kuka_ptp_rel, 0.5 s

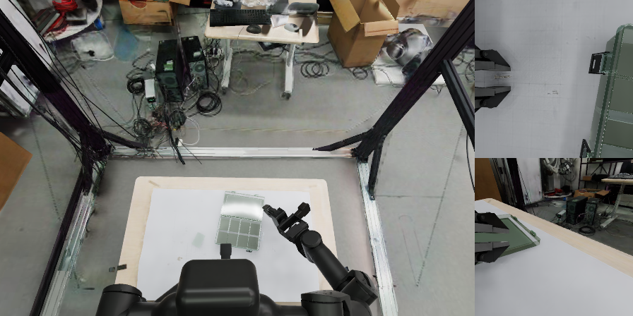R joints -12 -37 42 -74 -120 14 -4, 452 -171 60, 62 53 -58, -44 -38 -82, 12. L joints 6 16 -48 -97 83 38 75, 145 3 11, 0 -2 -100, 4 -100 2, 23. Camera 45 -39 1329, 47 1 -88, 2 -100 0

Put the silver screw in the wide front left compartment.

R: PTP_REL {A1 0.01, A2 0.09, A3 -0.02, A4 -0.17, A5 -0.10, A6 -0.19, A7 -0.38}
R: GRIP(80.0)
L: PTP_REL {A1 0.19, A2 0.42, A3 0.06, A4 -0.87, A5 0.12, A6 -0.19, A7 0.14}
L: GRIP(0.0)
